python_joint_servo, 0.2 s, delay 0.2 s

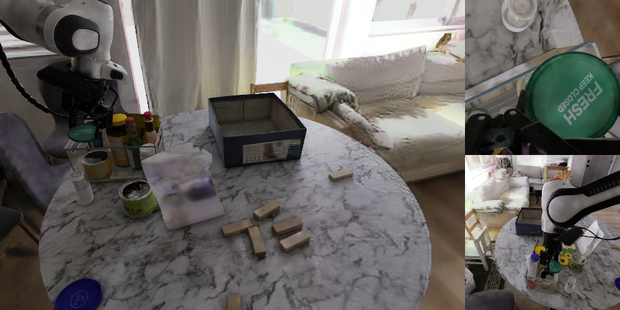R joints 7 29 13 -96 7 113 -3, 571 231 155, -28 14 -95, -26 94 21, 82. Camera 242 -517 571, 67 48 -57, 59 -81 1
arm.servo_j([0.114, 0.507, 0.223, -1.681, 0.116, 1.979, -0.046])
arm.gripper.move(0.082)

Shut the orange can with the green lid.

arm.servo_j([0.119, 0.495, 0.221, -1.694, 0.121, 1.998, -0.018])
arm.gripper.move(0.042)
